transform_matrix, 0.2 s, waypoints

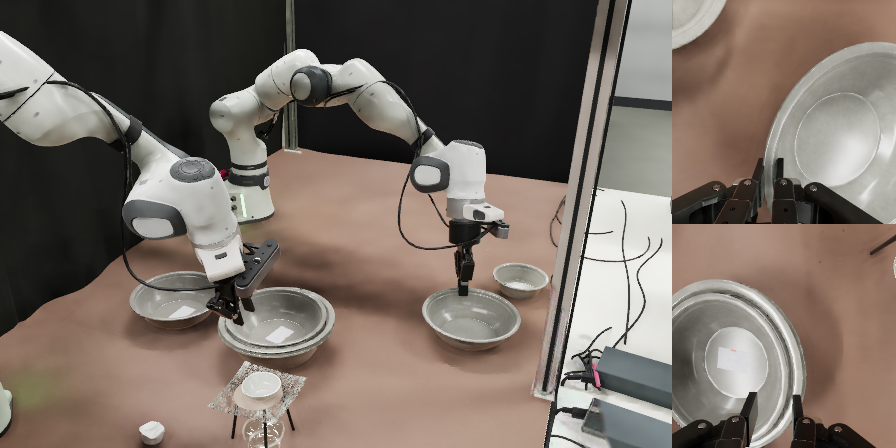R 401 -198 162, 3 29 -96, -11 -95 -29, 32. L 749 229 56, 11 -28 -95, 35 -89 30, 11. Camera 984 -1109 860, -35 83 -43, 92 39 0
right matrix: 0.993 -0.112 0.027 0.401 -0.115 -0.949 0.293 -0.198 -0.007 -0.294 -0.956 0.162; gripper: 0.032
left matrix: 0.931 0.347 0.111 0.749 0.365 -0.890 -0.275 0.229 0.003 0.297 -0.955 0.056; gripper: 0.011

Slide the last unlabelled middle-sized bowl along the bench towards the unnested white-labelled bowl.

right gripper: 0.031
left matrix: 0.954 0.288 0.085 0.726 0.300 -0.910 -0.287 0.237 -0.005 0.299 -0.954 0.060; gripper: 0.000
